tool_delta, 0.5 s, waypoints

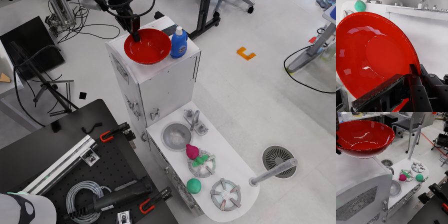R -114 555 602, 31 90 -31, -60 43 67, 6. Camera 1034, 0 88 48, 100 0 0

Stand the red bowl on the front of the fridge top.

R463576493502499505494
